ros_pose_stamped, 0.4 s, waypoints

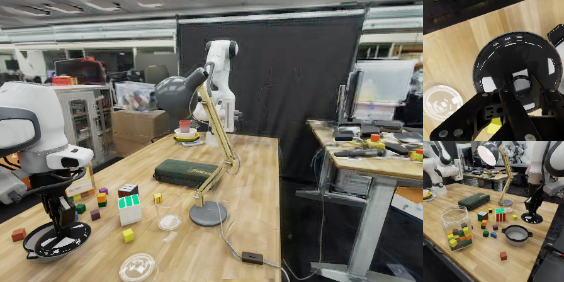R 339 51 128, -2 0 -100, 10 99 0, 28. Camera 144 -467 493, 84 46 -30, 48 -88 2
pose: {position: {x: 0.3391, y: 0.0513, z: 0.1280}, orientation: {x: -0.052, y: -0.999, z: 0.000, w: 0.010}}
gripper: {position: 0.0280}

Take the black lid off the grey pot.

pose: {position: {x: 0.3542, y: 0.0155, z: 0.0947}, orientation: {x: -0.081, y: -0.997, z: 0.001, w: 0.000}}
gripper: {position: 0.0003}
